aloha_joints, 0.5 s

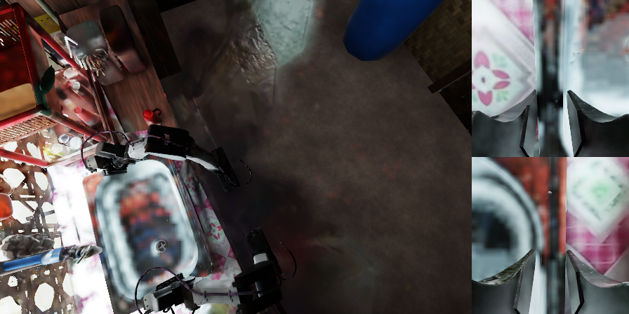R joints -30 114 67 7 -20 -20, 457 -414 35, 79 -6 -61, -3 -100 6, 35. L joints -11 94 55 -15 -7 -6, 374 158 52, 59 1 -81, -3 -100 -4, 32. Camera 35 6 1054, -11 -22 -97, -90 43 0
[-0.186, 1.634, 0.954, -0.269, -0.122, -0.102, 0.37, -0.517, 1.996, 1.167, 0.125, -0.343, -0.350, 0.40]

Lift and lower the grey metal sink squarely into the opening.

[-0.186, 1.655, 0.930, -0.189, -0.123, -0.101, 0.00, -0.512, 2.024, 1.152, 0.187, -0.335, -0.352, 0.00]
